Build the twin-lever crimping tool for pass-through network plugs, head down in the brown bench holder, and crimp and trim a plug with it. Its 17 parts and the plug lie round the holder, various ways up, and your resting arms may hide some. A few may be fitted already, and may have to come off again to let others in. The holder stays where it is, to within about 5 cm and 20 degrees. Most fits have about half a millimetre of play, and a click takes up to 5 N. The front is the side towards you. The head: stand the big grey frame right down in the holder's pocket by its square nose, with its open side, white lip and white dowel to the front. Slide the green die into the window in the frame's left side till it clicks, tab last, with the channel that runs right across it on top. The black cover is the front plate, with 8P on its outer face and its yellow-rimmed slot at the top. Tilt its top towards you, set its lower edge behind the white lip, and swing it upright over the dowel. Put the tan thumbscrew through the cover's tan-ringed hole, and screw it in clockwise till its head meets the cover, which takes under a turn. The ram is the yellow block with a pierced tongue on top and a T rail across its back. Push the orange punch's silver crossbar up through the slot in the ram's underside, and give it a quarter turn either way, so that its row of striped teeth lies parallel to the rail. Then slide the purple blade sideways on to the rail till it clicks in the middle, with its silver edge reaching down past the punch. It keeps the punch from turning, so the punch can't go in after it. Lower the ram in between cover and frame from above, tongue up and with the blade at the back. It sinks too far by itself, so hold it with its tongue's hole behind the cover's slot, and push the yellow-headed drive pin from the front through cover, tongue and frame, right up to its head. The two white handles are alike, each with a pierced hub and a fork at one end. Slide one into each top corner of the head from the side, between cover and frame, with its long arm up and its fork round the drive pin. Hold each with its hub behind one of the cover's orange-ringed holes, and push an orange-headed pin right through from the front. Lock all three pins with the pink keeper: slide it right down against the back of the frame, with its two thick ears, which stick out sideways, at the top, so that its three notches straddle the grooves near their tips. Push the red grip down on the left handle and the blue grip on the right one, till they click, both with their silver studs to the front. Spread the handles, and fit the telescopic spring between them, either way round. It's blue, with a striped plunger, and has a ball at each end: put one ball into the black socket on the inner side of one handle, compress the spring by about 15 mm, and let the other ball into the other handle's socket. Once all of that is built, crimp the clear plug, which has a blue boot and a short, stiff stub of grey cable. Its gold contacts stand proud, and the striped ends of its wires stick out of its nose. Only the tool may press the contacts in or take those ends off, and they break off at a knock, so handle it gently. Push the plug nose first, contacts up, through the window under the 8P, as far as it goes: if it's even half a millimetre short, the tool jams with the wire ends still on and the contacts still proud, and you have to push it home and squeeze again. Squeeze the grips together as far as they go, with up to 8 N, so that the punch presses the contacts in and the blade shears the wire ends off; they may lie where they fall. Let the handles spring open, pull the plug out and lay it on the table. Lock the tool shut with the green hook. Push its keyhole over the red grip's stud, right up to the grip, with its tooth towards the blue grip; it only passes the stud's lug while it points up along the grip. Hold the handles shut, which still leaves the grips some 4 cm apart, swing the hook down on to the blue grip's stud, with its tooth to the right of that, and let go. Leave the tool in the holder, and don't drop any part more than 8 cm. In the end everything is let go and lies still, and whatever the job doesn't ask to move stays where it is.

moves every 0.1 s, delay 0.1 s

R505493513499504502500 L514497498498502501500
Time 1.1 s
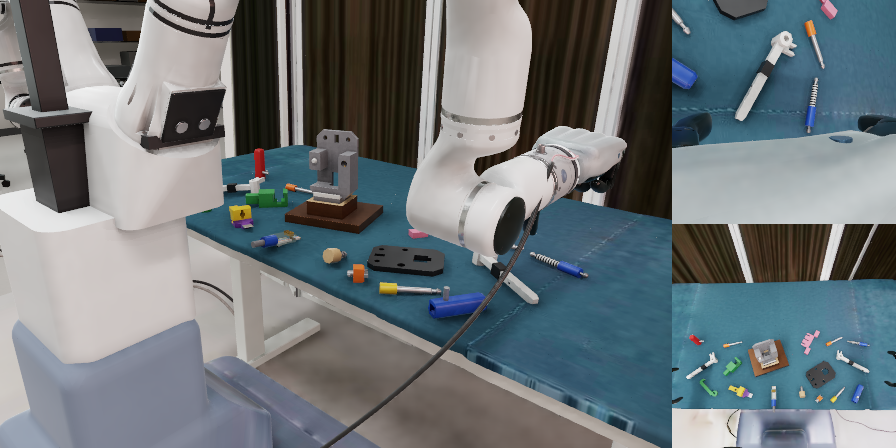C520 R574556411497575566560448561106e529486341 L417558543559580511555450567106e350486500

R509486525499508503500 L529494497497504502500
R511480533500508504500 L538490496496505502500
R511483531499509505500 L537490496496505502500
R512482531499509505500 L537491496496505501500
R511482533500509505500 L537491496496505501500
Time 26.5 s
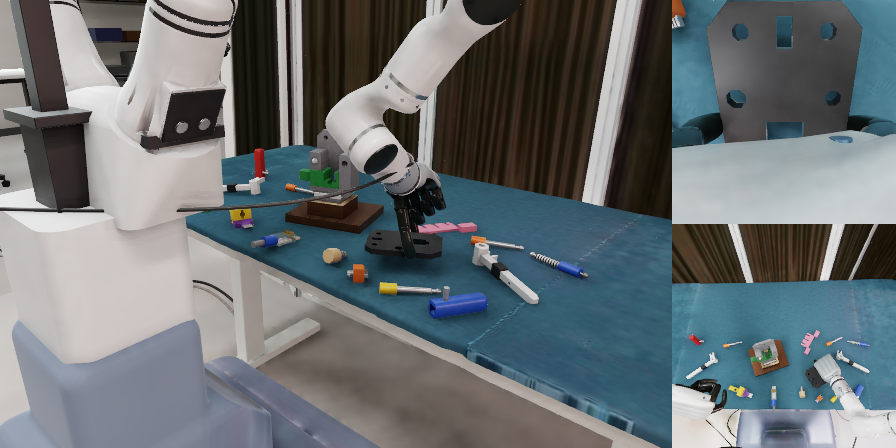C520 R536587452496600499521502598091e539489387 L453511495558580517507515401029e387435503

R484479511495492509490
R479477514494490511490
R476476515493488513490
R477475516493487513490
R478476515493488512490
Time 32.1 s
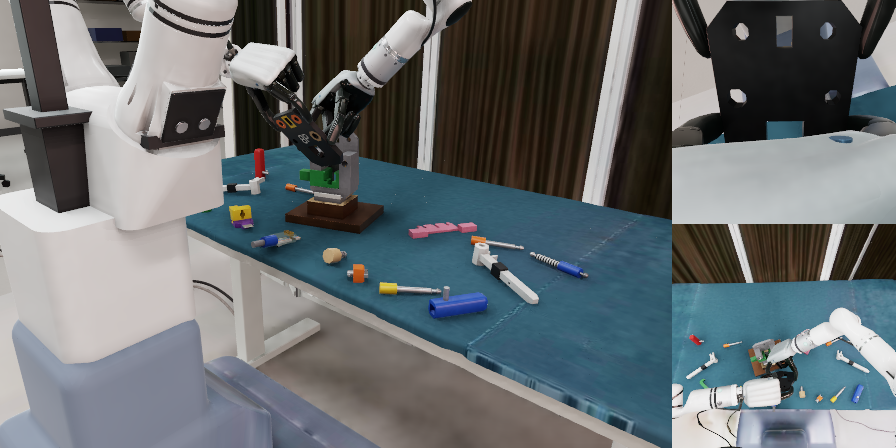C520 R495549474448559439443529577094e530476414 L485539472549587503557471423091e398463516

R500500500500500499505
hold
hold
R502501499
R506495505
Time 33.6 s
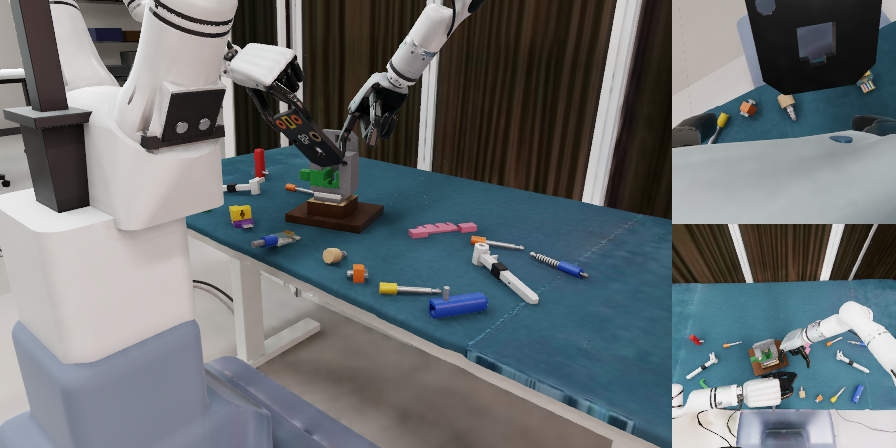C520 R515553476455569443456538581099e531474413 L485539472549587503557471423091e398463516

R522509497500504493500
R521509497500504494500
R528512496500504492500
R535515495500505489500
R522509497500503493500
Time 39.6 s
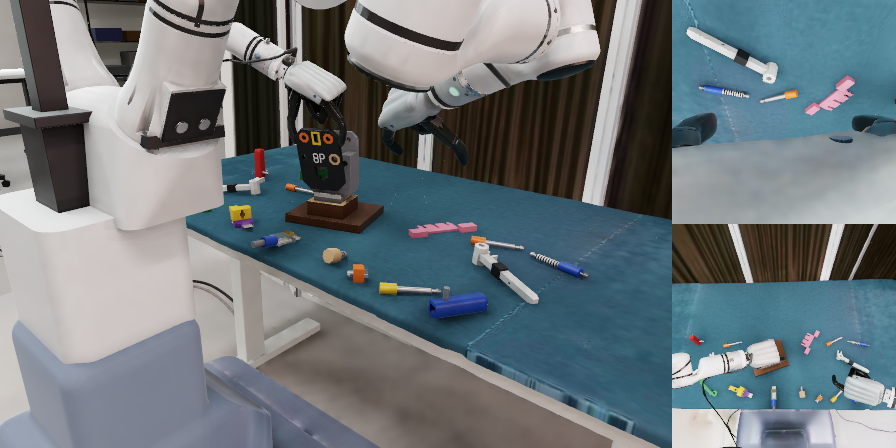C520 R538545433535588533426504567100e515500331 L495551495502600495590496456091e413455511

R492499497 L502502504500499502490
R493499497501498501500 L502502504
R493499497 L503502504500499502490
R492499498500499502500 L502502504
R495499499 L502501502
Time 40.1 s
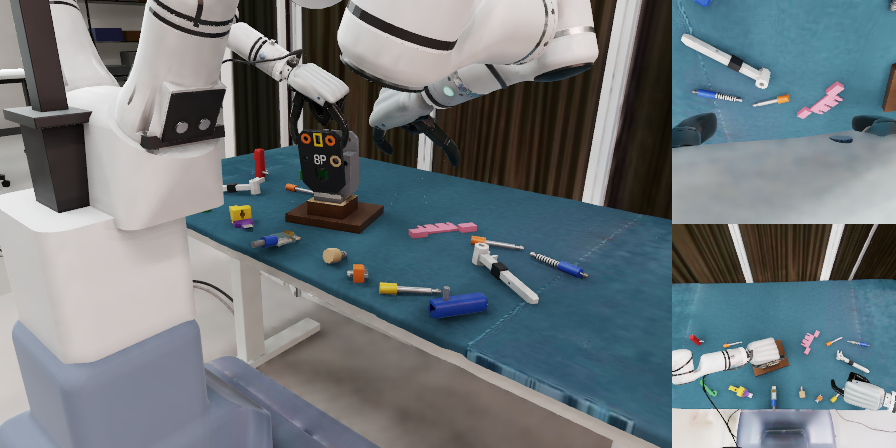C520 R534545431532588535424502565100e514499330 L496553497499600494591498458091e415455510

R497499500
hold
hold
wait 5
L502502504
L503503508
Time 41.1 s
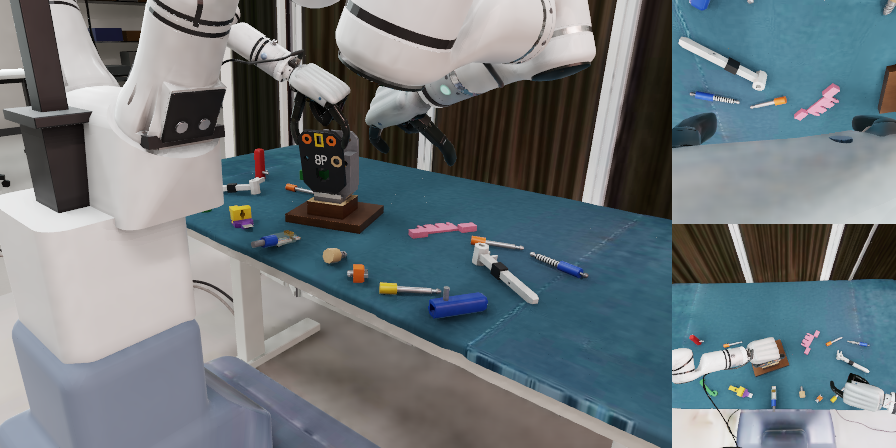C520 R533544431531589535424501565100e514499330 L496553497499600494591499458091e416455510

L503505509
L503505507
L502507504500500501490
L501509503499500501490
L501506504496500502490
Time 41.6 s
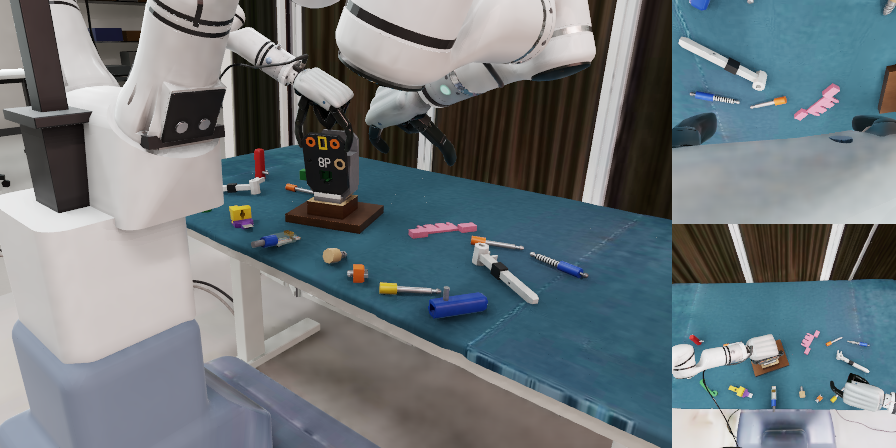C520 R533544431531589535424501565100e514499330 L498555501498600494591499458091e418458510

L502502506493500503490
L502502506494501503490
L502501505494502503490
L502501505494501503490
L502501505494501503490
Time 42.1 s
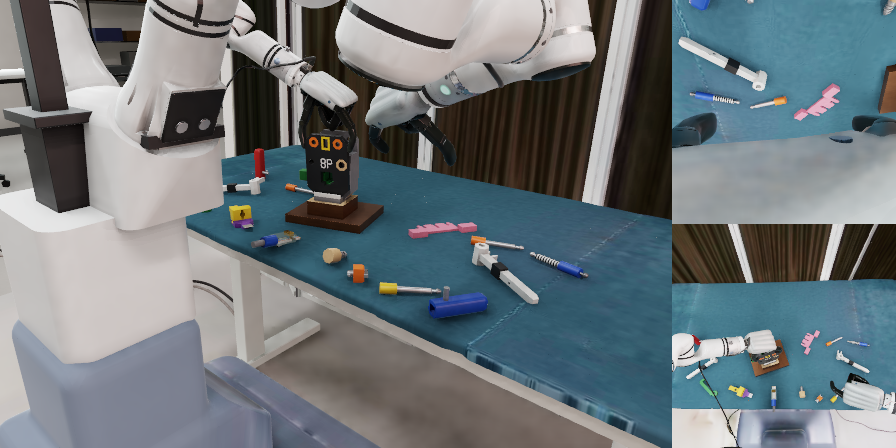C520 R533544431531589535424501565100e514499330 L499556504493598482591499459091e423462509

L501502503496501502490
hold
hold
hold
hold
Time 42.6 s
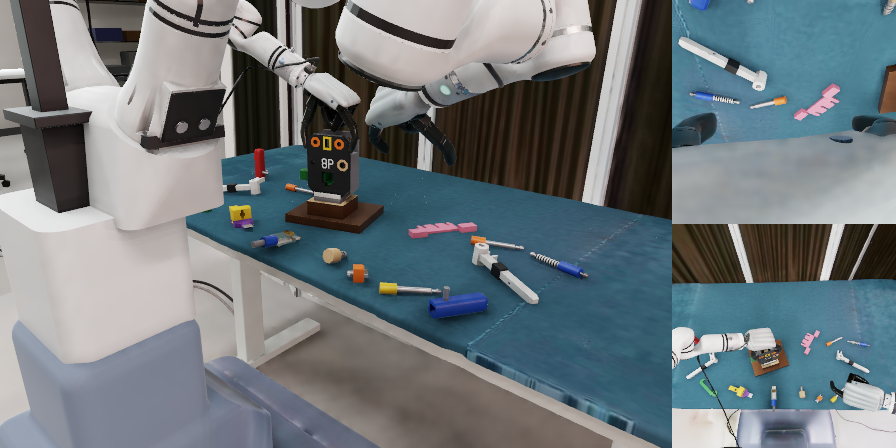C520 R533544431531589535424501565100e513500330 L500556505491597478591499458091e425465508

R491511504500500500491 L499500500500500500520
R482522509500500500491 L500500500500500500520
R476527511 L500500500500500500517
R477526512501500500487 L501490502500500500505
R477526512501500500488 L502481505
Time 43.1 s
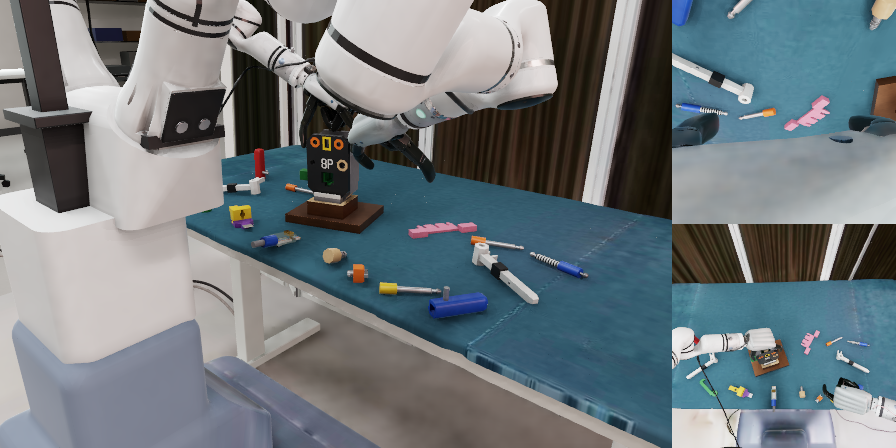C520 R526552434531589535424501565093e510504331 L499556505491597478591499458099e425465508

R478526512 L503475506
R478526512500500500489 L501480505
R477526512500500500488 L499484504500499500500
R477526513 L497487503
R477526513500500500488 L493486503499496500500
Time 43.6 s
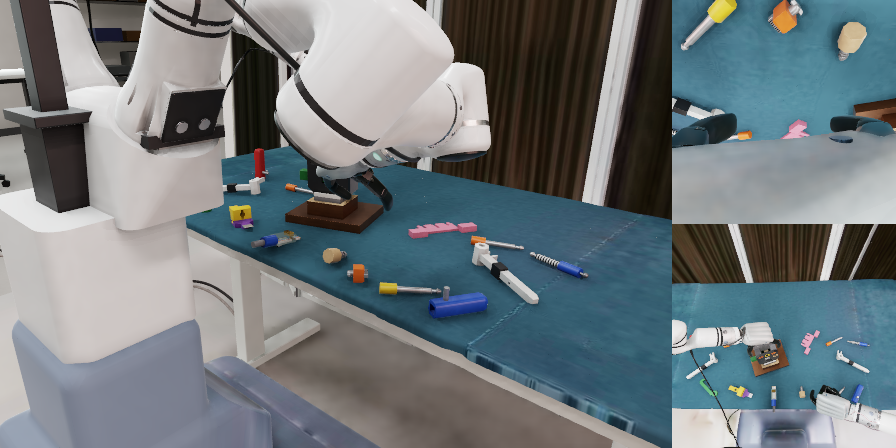C520 R515566440531589535424501565072e504513333 L499547507491597477591499459099e424459507

R477526512500500500487 L488487502499494500500
R478526511 L487486502498493500500
R478527512500500500489 L485487502497492499500
R478527512500500500488 L482489503497491499500
R477526512 L480491503497490500500
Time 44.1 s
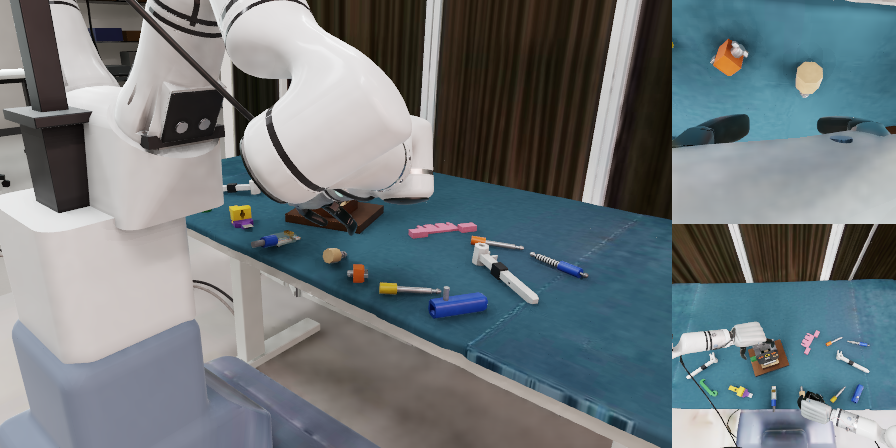C520 R503579446531588535423501564049e499521338 L493541508493596473595498469099e416451508

R486515507 L476494504496488500500
R495505503 L470499504495485500500
L465504504494483500500
Re506497499 L464506503494483500500
Re507496499 L477504502496489500500
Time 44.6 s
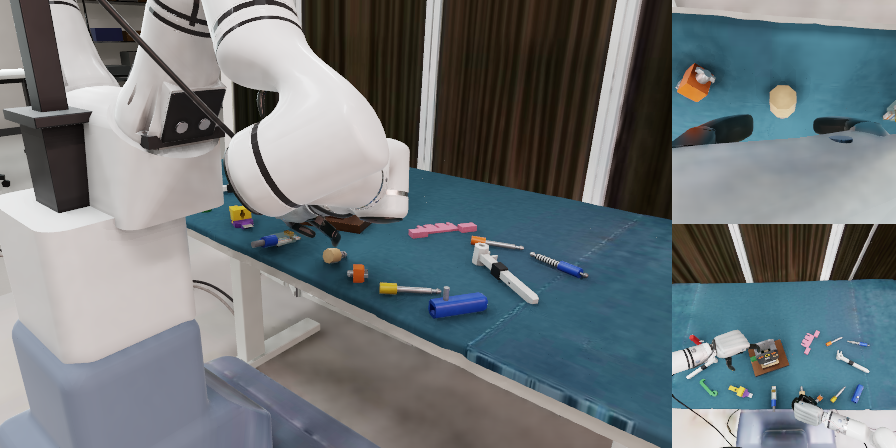C520 R498584449531588535423501564046e495524340 L478541510501594466600496493099e403445509

L478504502495489500500
L472505502495486499500
L476505502496489500500
L478505501495489500500
L473507503495486499500
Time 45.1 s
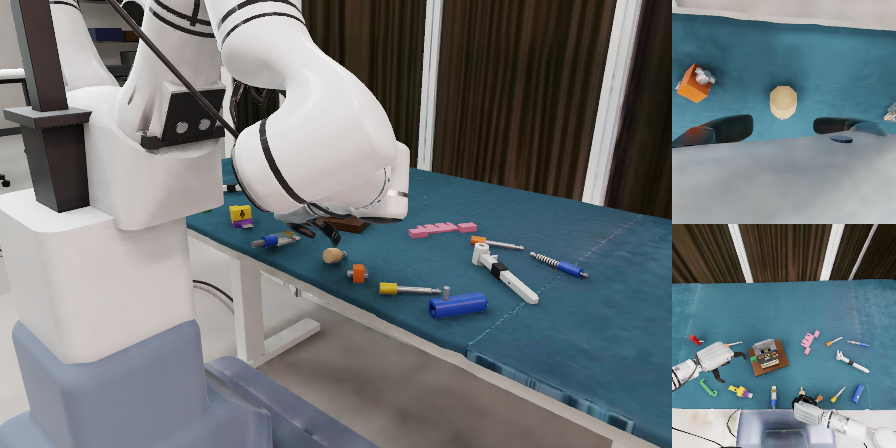C520 R498584449531588535423501564046e497524340 L466544512509591460599496513099e392445510

L476507502496489500500
L478511501496490500500
Re506497499 L478515502496489500500
Re506496499 L479516501495490501500
L485513499497493500500
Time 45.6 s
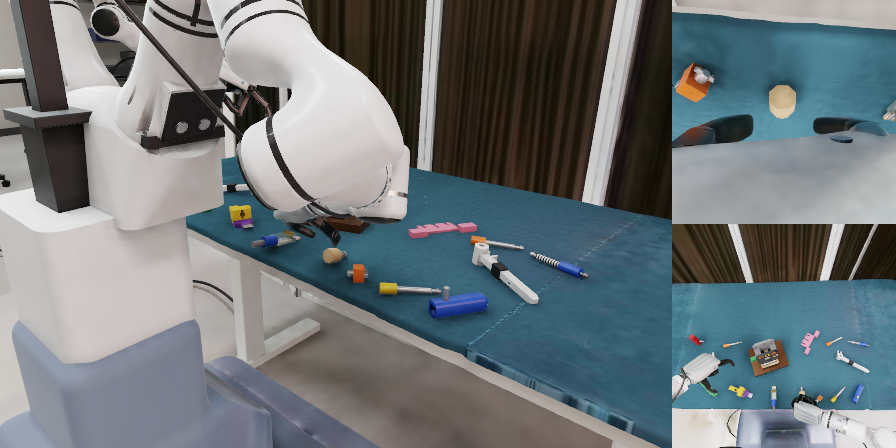C520 R498584449531588535423501564046e498523340 L453550513517589457594498533099e384448511

L488513500498495499500
L489513499497495500500
L491511500498496500500
L493508500499497500500
L494507500499497500500
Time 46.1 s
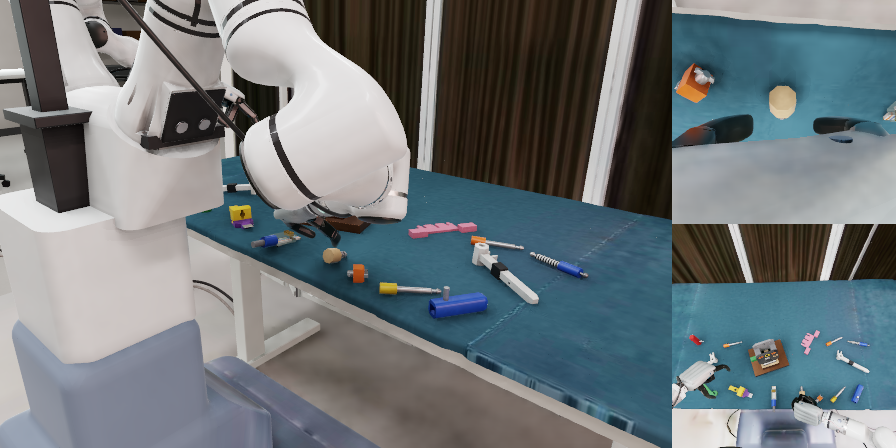C520 R498584449531588535423501564046e498523340 L448555513522587455591498541099e381453512

L495506501499497500500
L495506500
L495506500499498500500
L496506500
L497504500
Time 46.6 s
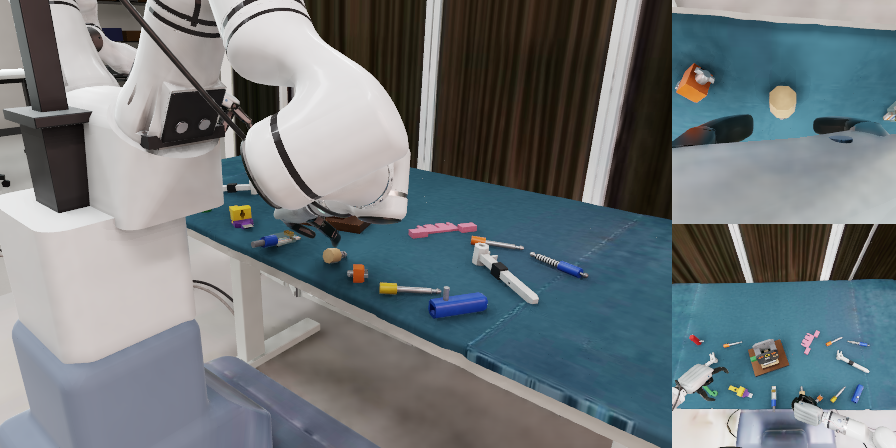C520 R498584449531588535423501564046e499523340 L446558514524586455590499544099e380456513

hold
hold
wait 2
R503507503
R505514506
R505514507
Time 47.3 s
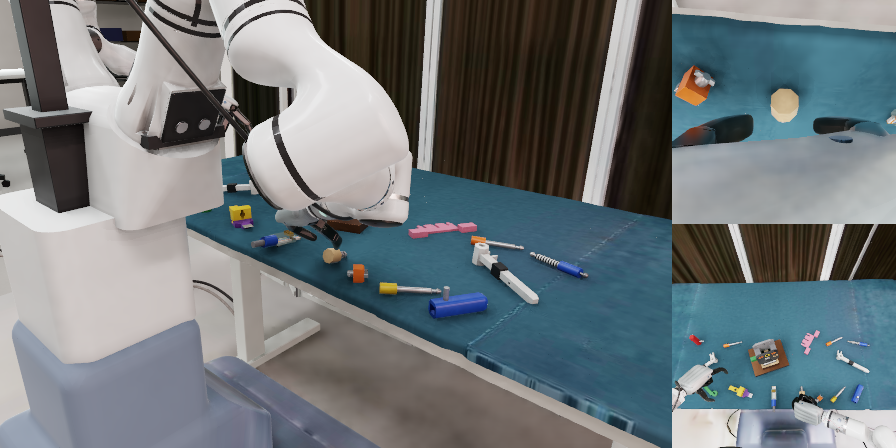C520 R500587449531588535423502564046e499523341 L445559514524586455589499545099e380457513

R503510507
R502506505
R501505505
R501505504e507500505
R501504503e508499503
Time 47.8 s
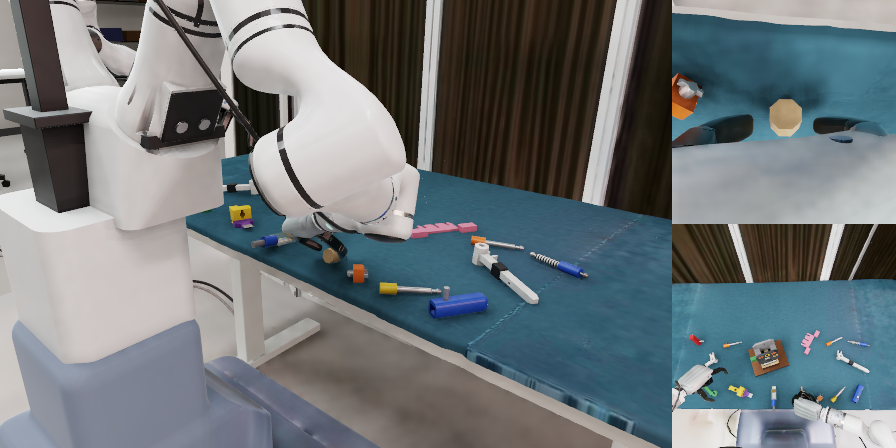C520 R501592451531588535423502564046e499526345 L445559514524586455589499545099e380457513

R501505502
R502506503
R501505504
R500502503500500501460
R499500502500500501460
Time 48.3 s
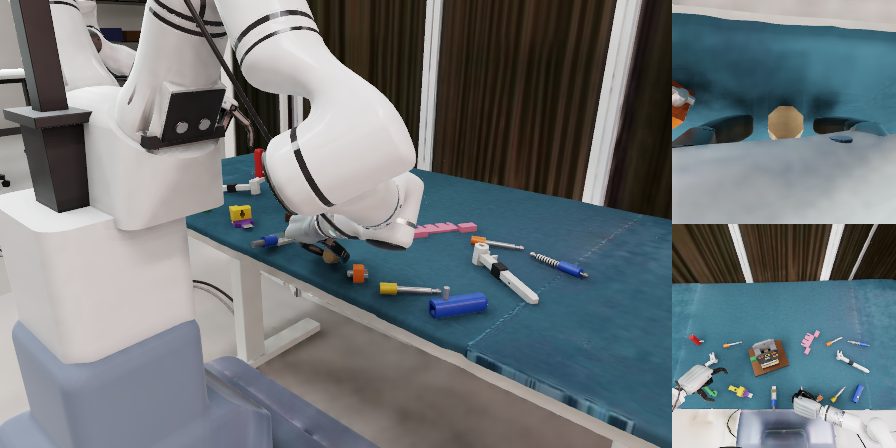C520 R502594452531588535423502564035e501527347 L445559514524586455589499545099e380457513

R499499501501500501482
R500499501501500500482
R500499501500501500482
hold
hold
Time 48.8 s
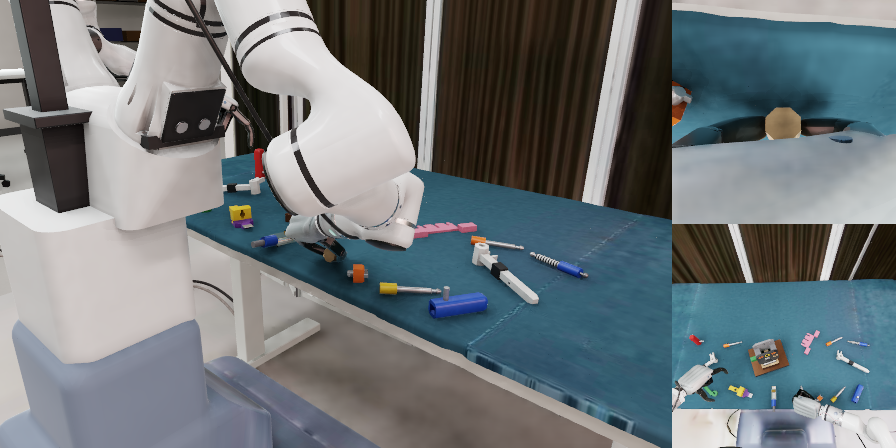C520 R502594453531589535424501565023e501527347 L445559514524586455589499545099e380457513

hold
hold
R499490500
R499480500
R501476499
R503477498
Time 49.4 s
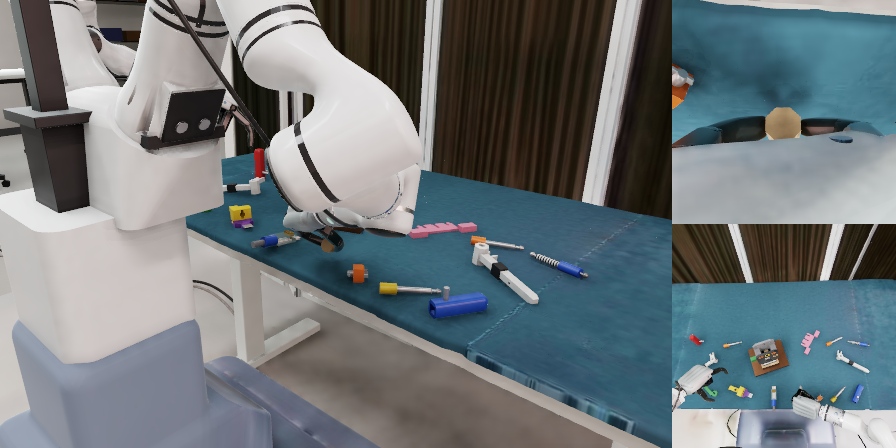C520 R501589453530589535424500565023e502525345 L445559514524586455589499545099e380457513

R502487499
R501497499
hold
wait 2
R499499500500499500490e503499501
R493497503499496501490e508498504
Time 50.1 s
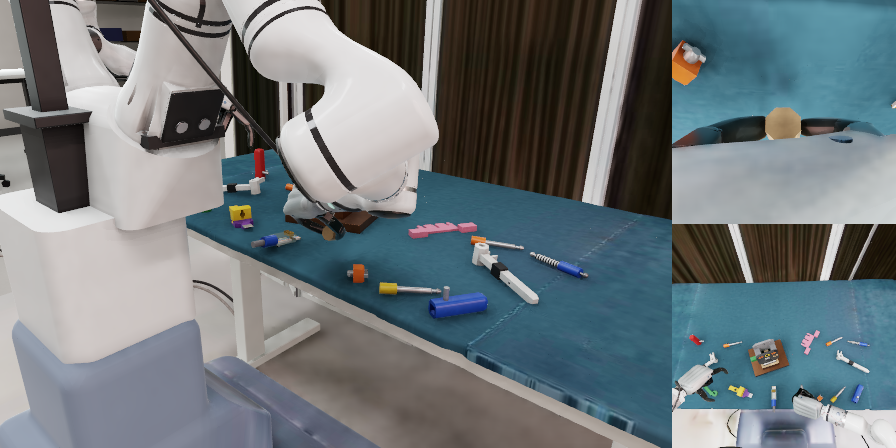C520 R502584453531589535424501565023e505522344 L445559514524586455589499545099e380457513

R484493507498492502490e515497509
R475490509498488502490e521496514
R469488508497485502490e527493519
R465488505495482502490e531491524
R463487502493480501490e533488530
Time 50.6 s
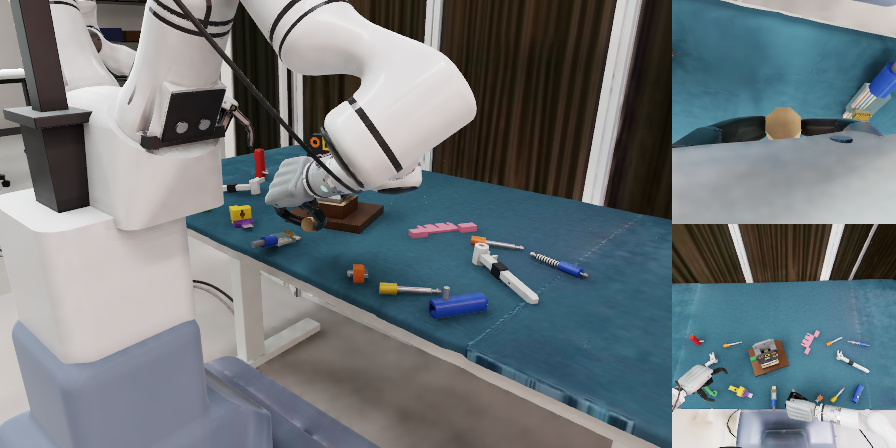C520 R491581455520592534414500551023e514519350 L445559514524586455589499545099e380457513

R462488498491479499490e534485535
R464489494491478497490e533481539
R469491489490478495490e531478542
R475492485488480492490e527475545
R481492483488481490490e523472547
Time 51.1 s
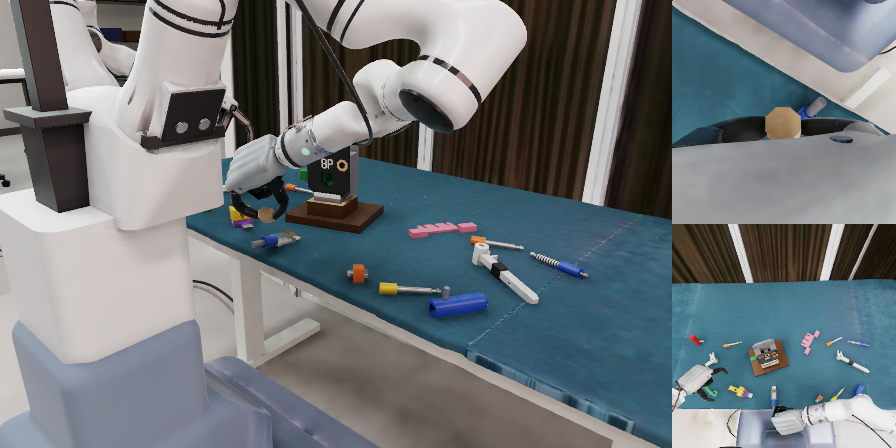C520 R474575452512597521402508517023e530511368 L445559514524586455589499545099e380457513

R488493484489482488490e518470547
R495494484490485486490e513469546
R499493486492487485490e508468543
R504493489493489486490e504469539
R507493492495491486490e500472535
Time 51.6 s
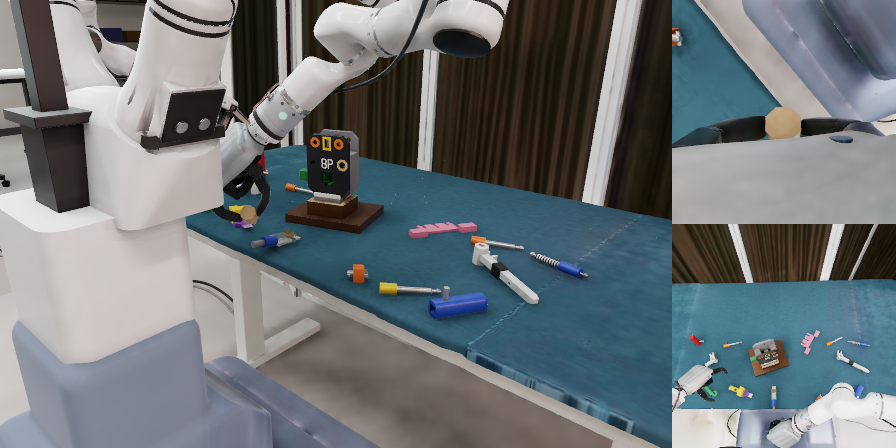C520 R469572444529596506405529489023e537496389 L445559514524586455589499545099e380457513

R508493494496493487490e498475529
R507494497497494489490e497479524
R506495499498496492490e497484517
R503497499500497495490e498490509
R502499499e500496503
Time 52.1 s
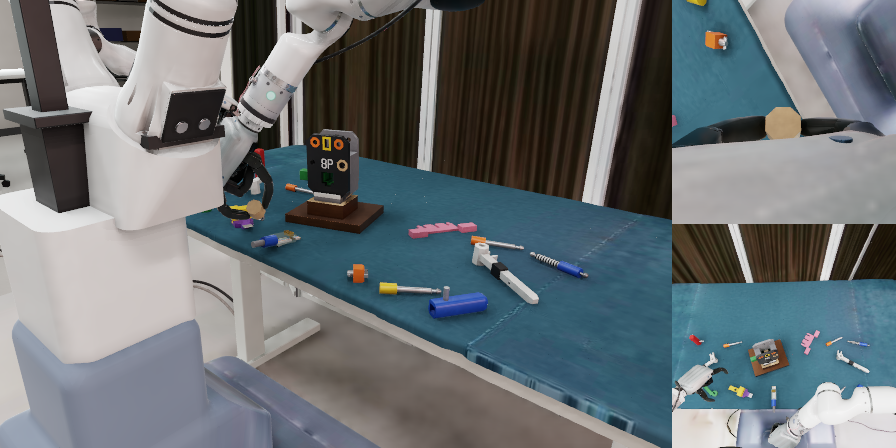C520 R473569441545589503413545479023e536486402 L445559514524586455589499545099e380457513

hold
hold
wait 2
R501501501499500499490e499499503
R504506502499500496490e496497510
R508512504498499492490e491494520
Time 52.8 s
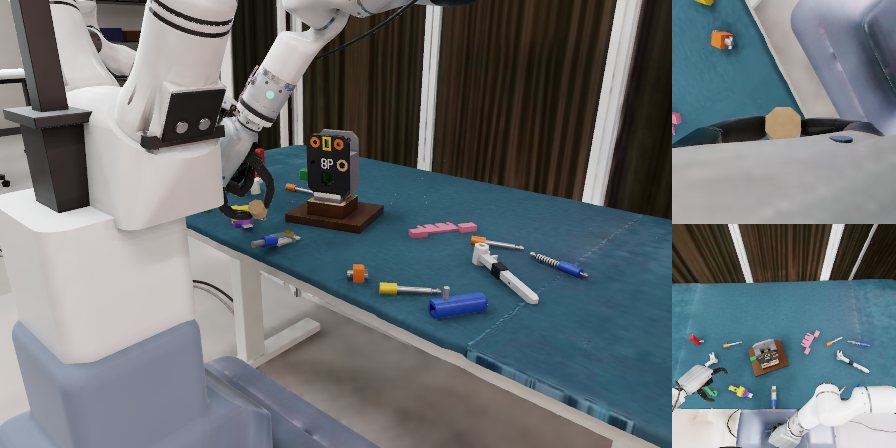C520 R474569441548588503415547478023e535484404 L445559514524586455589499545099e380457513

R512517507498498487490e485490530
R518520512499497483490e478487538
R523519518501496479490e472484542
R529516526503496476490e465482543
R531510535507494475490e458480542
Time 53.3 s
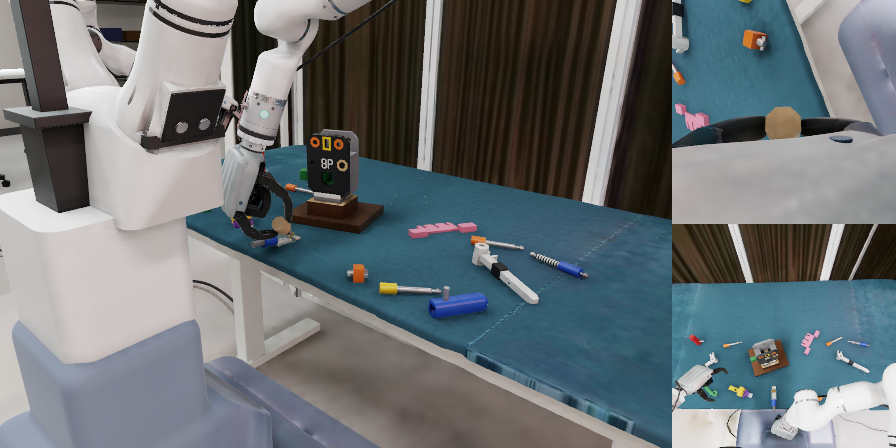C520 R483578447571571502432569475023e526478419 L445559514524586455589499545099e380457513

R533502543510493474490e454479538
R531493550513492474490e451480533
R527484555515492476490e450481526
R520477557516491479490e451482520
R513473555515491482490e455485514
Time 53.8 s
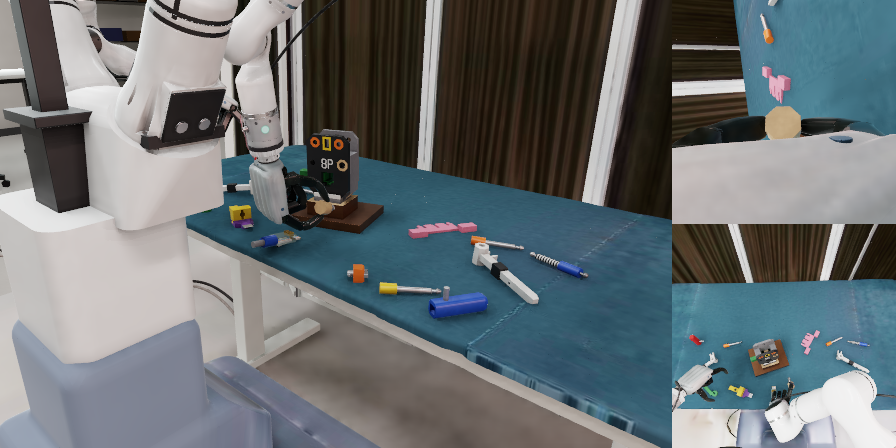C520 R500575470593531520471595488023e503468436 L445559514524586455589499545100e380457513

R506474548514491485490e461489509
R501478537511493490490e471493506
R498486523506495494490e482496503
R499494509503498498490e492499501
hold
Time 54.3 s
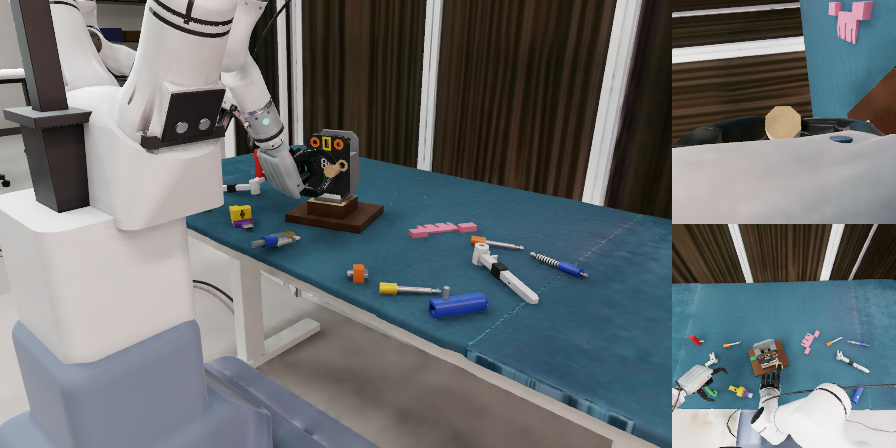C520 R502565488594508534490599505023e489463439 L445559514524586455589499545100e380457513

hold
hold
hold
R501500502499502500490
R502500503498503500490
R502501504
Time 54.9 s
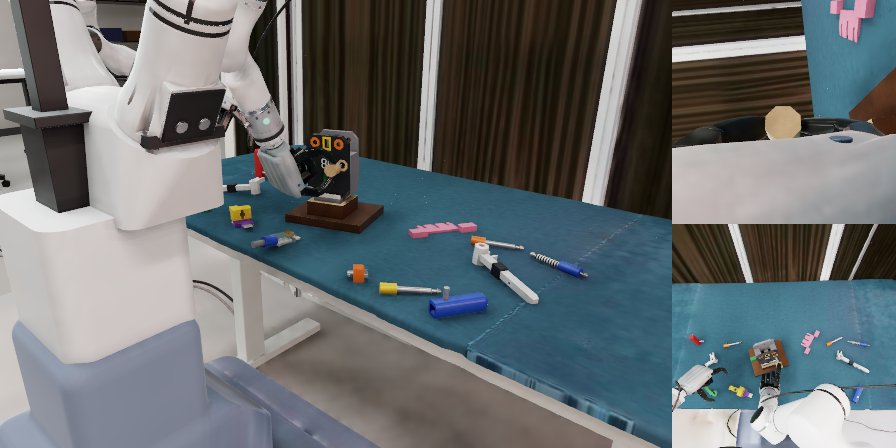C520 R503564489594508534490599504023e488463440 L445559514524586455589499545100e380457513

R502502504
R502501504
R502502504
R502502505
R502502504
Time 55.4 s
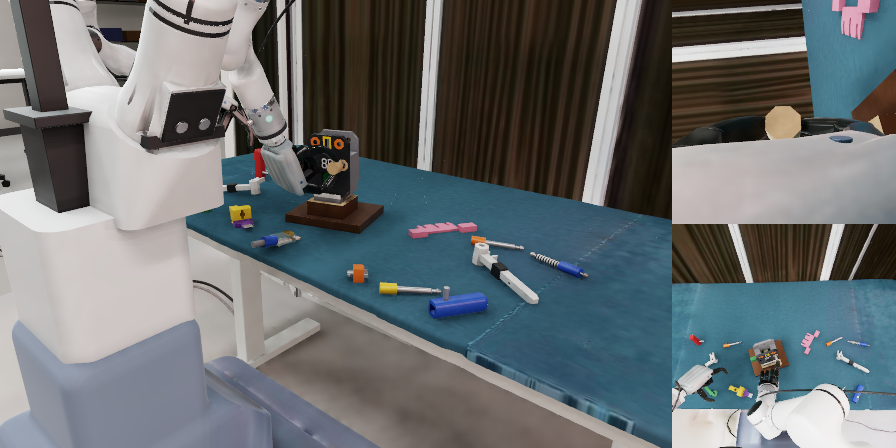C520 R504564492594508533490599504023e488464440 L445559514524586455589499545100e380457513

R501501501
hold
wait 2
R502501503
R503501506
R503500507
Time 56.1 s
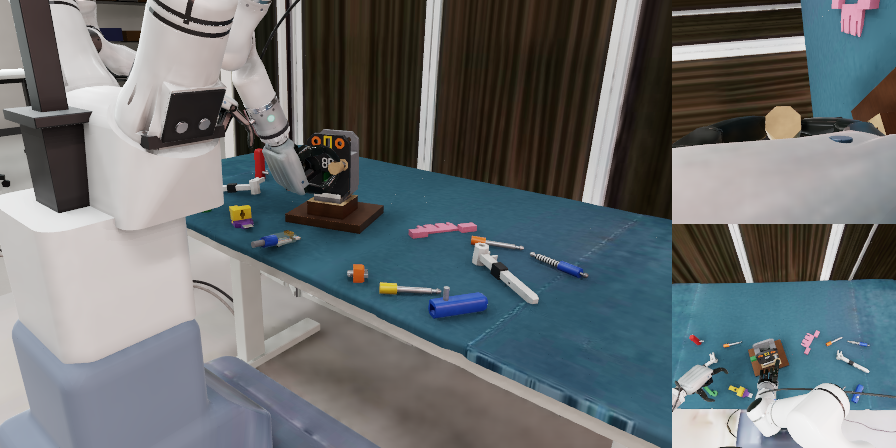C520 R504564493594508532490599503023e488465440 L445559514524586455589499545100e380457513

R501501503
hold
hold
hold
R501501501502500505490
R501501502505500511490
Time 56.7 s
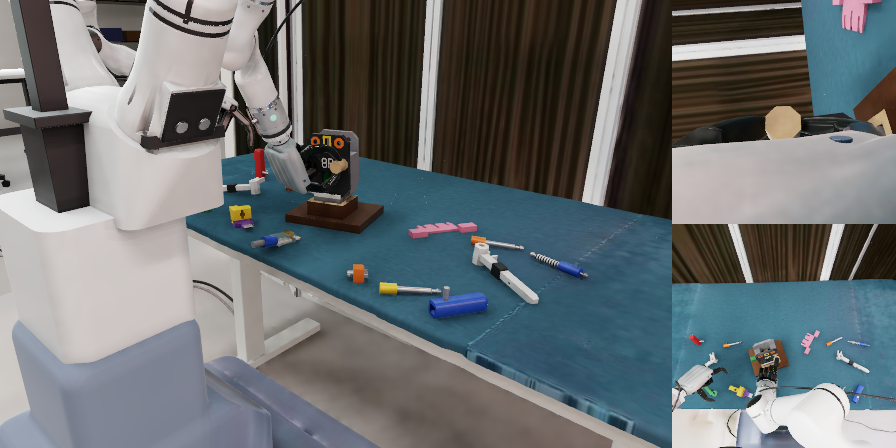C520 R505565495594510532488599504023e490465439 L445559514524586455589499545100e380457513

R502500502507500515490
R502499502507499516490
R501499501507499515490
R501500501506500513490
R500500501506499514490
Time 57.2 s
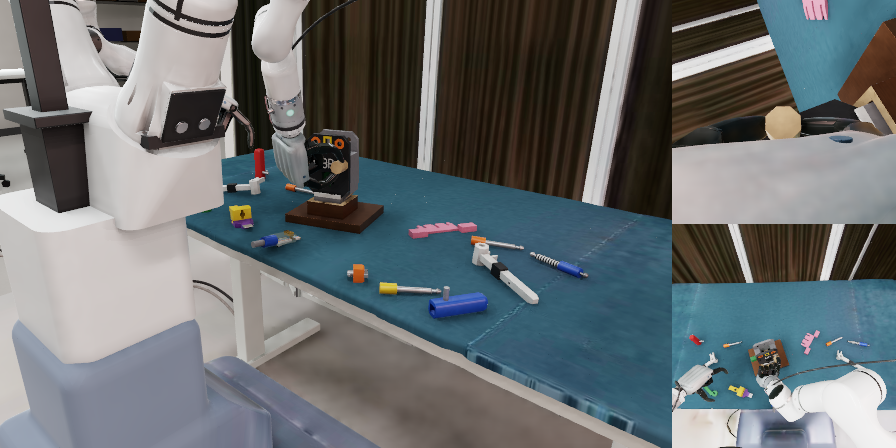C520 R505565495589529534464592515023e506462433 L445559514524586455589499545100e380457513

R500500500508500517490
R500500500508500517490
R501500500508500517490
R500500499507500516490
R500501499506500514490
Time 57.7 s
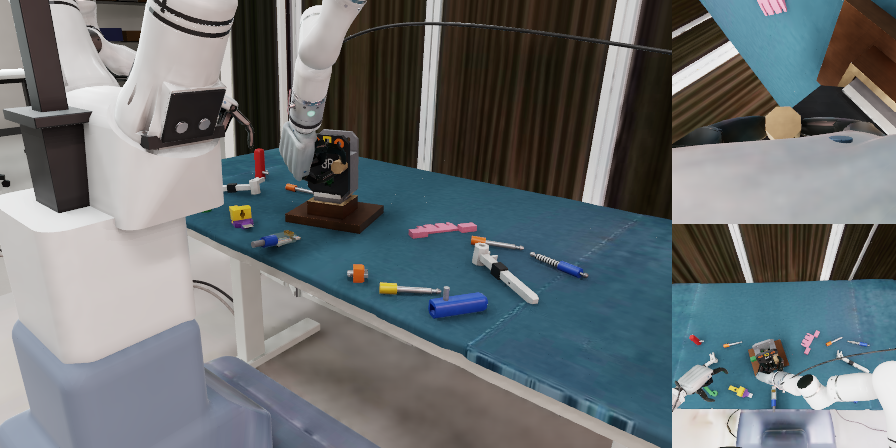C520 R506565496578548539440576527023e525469420 L445559514524586455589499545100e380457513

R499500499507500515490
R499500500507500517490
R500501499507500517490
R499501499507500516490
R499501499507500516490
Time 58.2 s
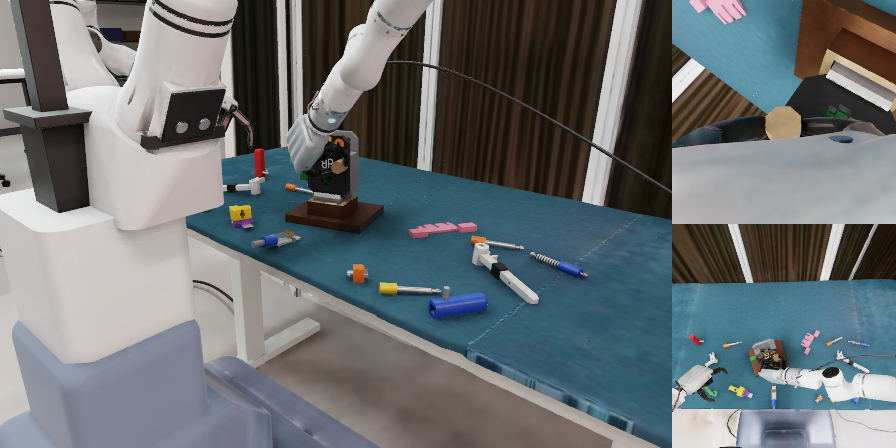C520 R506566496563563546422553534023e535479405 L445559514524586455589499545100e380457513

R499501500507500515490
R499501499507500516490
R499501499507500517490
R498500499507500516490
R498500499506500514490
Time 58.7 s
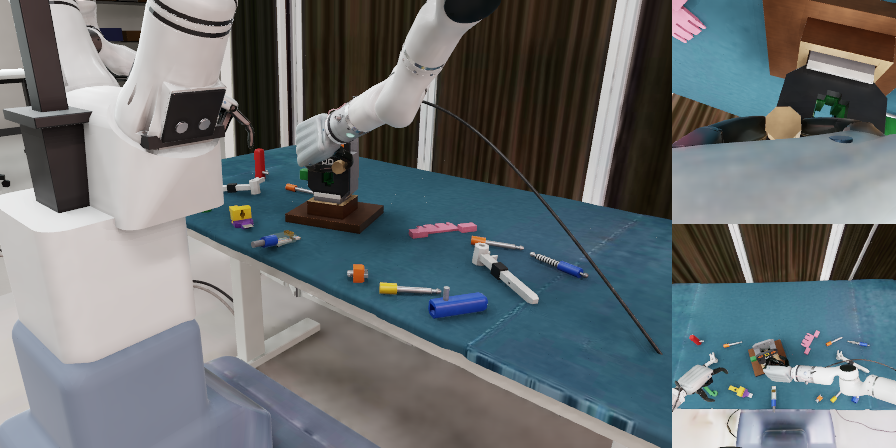C520 R506566496544571555412525540023e537490396 L445559514524586455589499545100e380457513

R498501500507500515490
R498501500508500517490
R498500499508500518490
R497500499507499517490
R497500498504499510490
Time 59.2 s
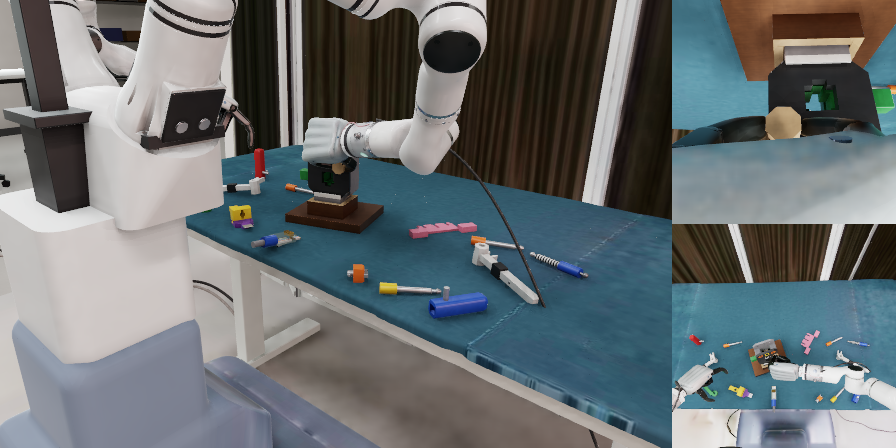C520 R506566496524573564409494541023e534502394 L445559514524586455589499545100e380457513

R496500498502500503490
R498500498500500501514
R498500499
R498500500500499500496
R498500500500499500492
